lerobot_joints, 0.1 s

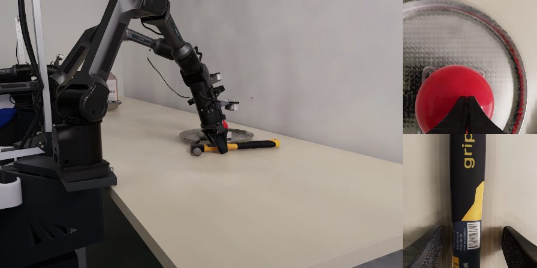R joints 18 122 -71 -23 33 56, 403 -164 14, 30 -10 -95, -22 -98 3, 57. L joints -32 133 -105 3 40 -53, 489 18 88, 44 -20 -88, 27 -90 33, 0. Camera -111 -1047 240, 45 88 -18, 89 -46 0
{"right_j1.pos": 18.4, "right_j2.pos": 121.7, "right_j3.pos": -70.7, "right_j4.pos": -23.3, "right_j5.pos": 32.5, "right_j6.pos": 56.3, "right_grip.pos": 57, "left_j1.pos": -31.6, "left_j2.pos": 132.8, "left_j3.pos": -105.3, "left_j4.pos": 3.0, "left_j5.pos": 39.7, "left_j6.pos": -53.4, "left_grip.pos": 0}

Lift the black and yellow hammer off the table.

{"right_j1.pos": 18.4, "right_j2.pos": 121.8, "right_j3.pos": -71.2, "right_j4.pos": -23.4, "right_j5.pos": 32.1, "right_j6.pos": 56.2, "right_grip.pos": 56, "left_j1.pos": -31.7, "left_j2.pos": 134.6, "left_j3.pos": -103.9, "left_j4.pos": 2.9, "left_j5.pos": 40.2, "left_j6.pos": -53.4, "left_grip.pos": 0}
